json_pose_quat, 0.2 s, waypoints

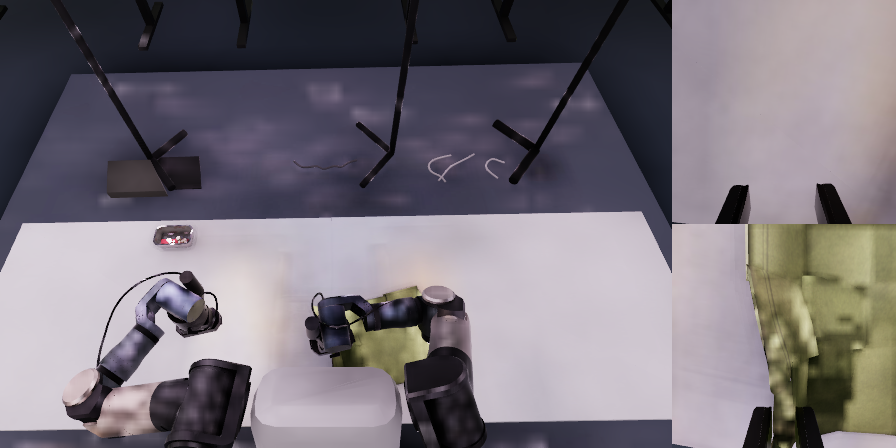R 209 -1 116, 5 3 -100, 23 -97 -2, 12. L 254 376 139, 0 0 -100, 21 -98 0, 39. Camera -122 -25 1336, 53 1 -85, -1 -100 -1
{"right": {"position": [0.209, -0.001, 0.116], "rotation": [0.014, -0.993, -0.113, -0.026], "gripper": 0.012}, "left": {"position": [0.254, 0.376, 0.139], "rotation": [0.001, 0.994, 0.105, 0.001], "gripper": 0.039}}

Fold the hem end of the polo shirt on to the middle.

{"right": {"position": [0.216, -0.044, 0.146], "rotation": [0.034, -0.994, -0.099, -0.033], "gripper": 0.000}}
